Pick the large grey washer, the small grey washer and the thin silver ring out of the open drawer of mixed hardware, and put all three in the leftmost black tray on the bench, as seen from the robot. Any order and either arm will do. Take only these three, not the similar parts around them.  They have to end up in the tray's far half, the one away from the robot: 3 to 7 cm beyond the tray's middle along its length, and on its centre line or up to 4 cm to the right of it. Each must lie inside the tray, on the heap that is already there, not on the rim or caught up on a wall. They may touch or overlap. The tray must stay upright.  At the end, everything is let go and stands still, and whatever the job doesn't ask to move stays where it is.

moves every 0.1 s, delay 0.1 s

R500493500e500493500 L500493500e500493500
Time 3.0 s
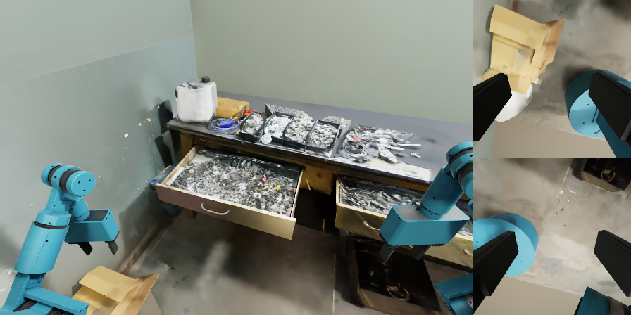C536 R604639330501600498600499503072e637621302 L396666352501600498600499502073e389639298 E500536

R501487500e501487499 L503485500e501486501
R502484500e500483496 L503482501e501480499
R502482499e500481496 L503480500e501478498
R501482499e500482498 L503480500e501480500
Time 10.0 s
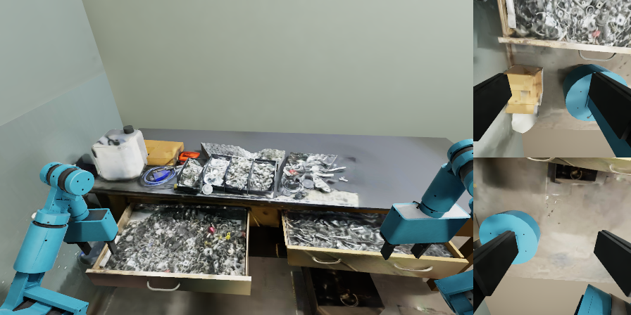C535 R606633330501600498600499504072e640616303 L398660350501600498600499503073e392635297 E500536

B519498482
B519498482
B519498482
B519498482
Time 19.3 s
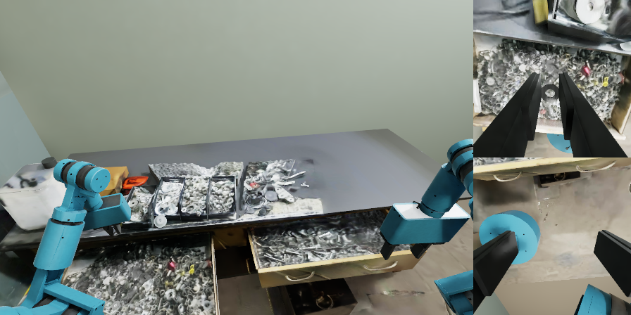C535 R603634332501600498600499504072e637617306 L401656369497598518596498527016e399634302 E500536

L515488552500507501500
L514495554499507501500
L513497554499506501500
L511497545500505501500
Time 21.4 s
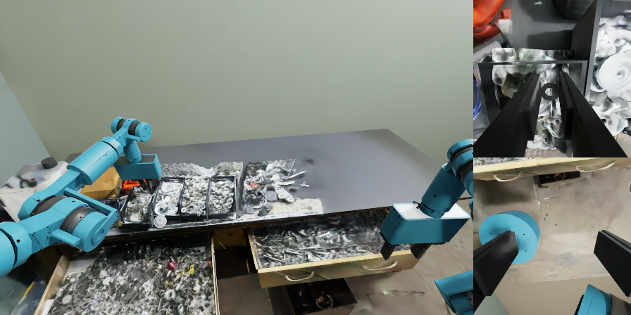C535 R603634332501600498600499504072e637617306 L411657417499599516600500508016e403591330 E500536

L500511502
L499506501
L500502501500501500514
L500500500500501500506
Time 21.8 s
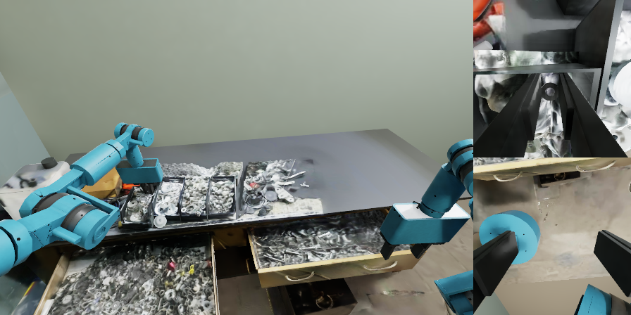C535 R603634332501600498600499504072e637617306 L411661418499599516600500507020e403589331 E500536

Le495501500
hold
hold
hold
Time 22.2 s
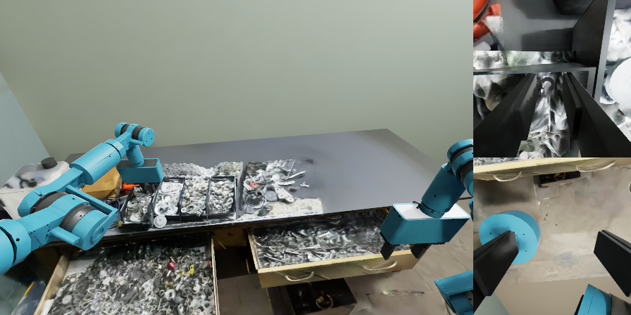C535 R603634332501600498600499504072e637617306 L412661418499599516600500506023e403589331 E500536

hold
hold
hold
hold
hold
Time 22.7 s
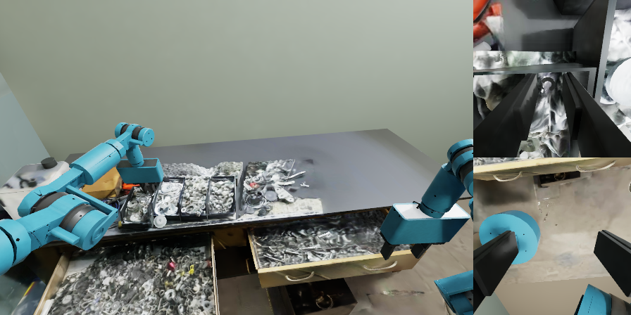C535 R603634332501600498600499504072e637617306 L411661418499599516600500506023e403589331 E500536

L500492498
L500484497
L499473491
L499465484
L495479467498501499500
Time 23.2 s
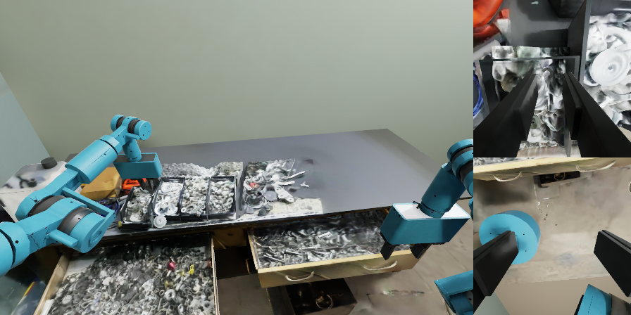C535 R603634332501600498600499504072e637617306 L412652415499599516600500506023e400593329 E500536

L493494451496502499500
L491503442496502499504
L491506440496503499500
L491507440496503499505
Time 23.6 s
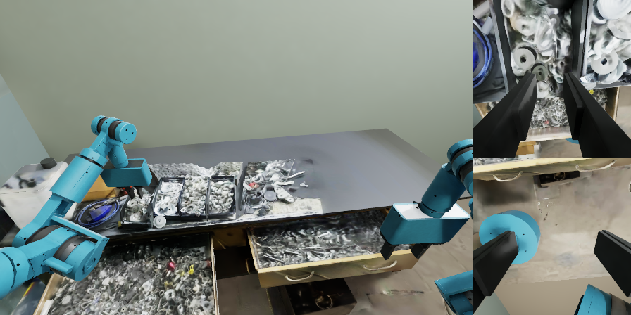C535 R603634332501600498600499504072e637617306 L409648394501599511600499503025e395609322 E500536

L491506440496502499500
L492515445495502499500
L493522450495503498500
L493536457495503498500
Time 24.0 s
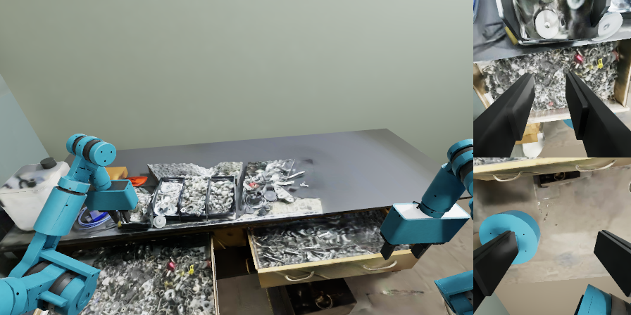C535 R603634332501600498600499504072e637617306 L405652370502600505600498500028e392625310 E500536

L493547463495502499500
L492552464494502499500
L493552465494503498500
L493552464494503499500
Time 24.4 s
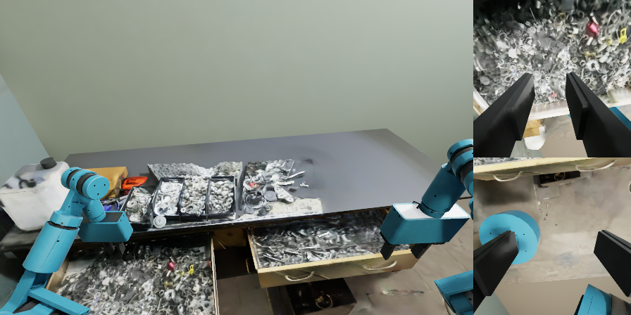C535 R603634332501600498600499504072e637617306 L403672354505600497600495497028e388638296 E500536

L492552464494503499500
L491551465494503499500
L490551464494502499500
L489550466494502498500
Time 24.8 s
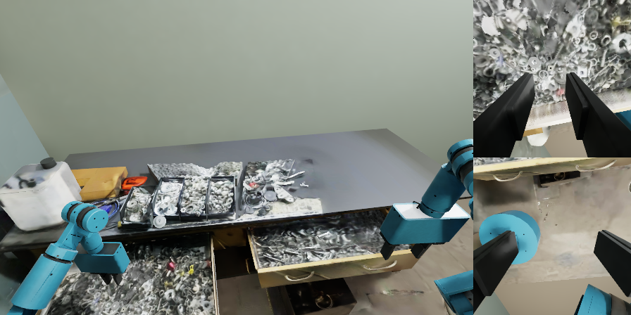C535 R603634332501600498600499504072e637617306 L399693341507599489599493493028e384646281 E500536

L488549468493503498500
L492542477495502499500
L496536486497501500500
L499525492
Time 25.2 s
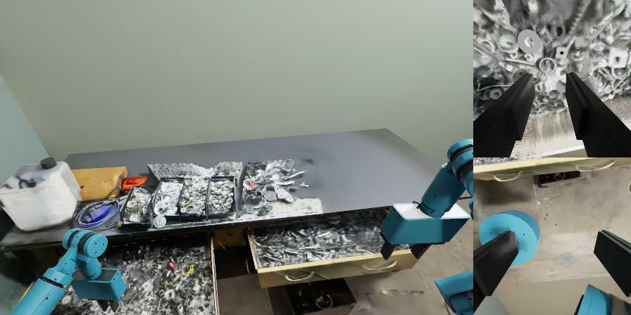C535 R603634332501600498600499504072e637617306 L396712330509598482599489491028e381650271 E500536

L501516496
L501507498
L500502499
hold
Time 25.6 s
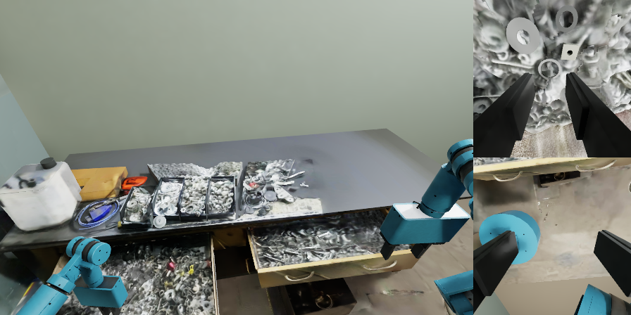C535 R603634332501600498600499504072e637617306 L396718328508598481599490491028e380651269 E500536

hold
L500503499
L500507499
L500508498
L500507498
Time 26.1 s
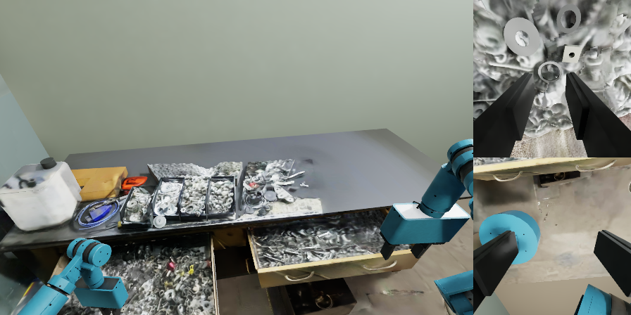C535 R603634332501600498600499504072e637617306 L396720328508598481599490490028e380651268 E500536

L501506499
L501504499
L500503499
L500503499
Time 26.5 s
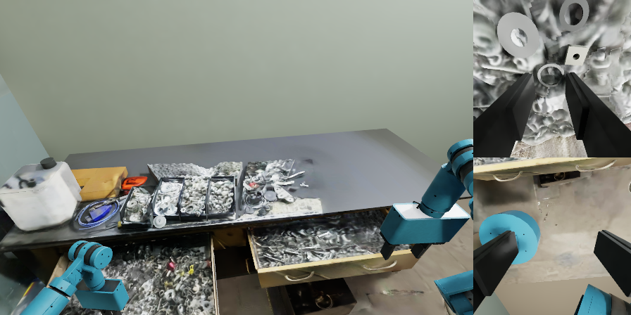C535 R603634332501600498600499504072e637617306 L396722328508598481599490490028e381651268 E500536

L500502500
L500502500
L501501500500500500495
L501500500500500500495
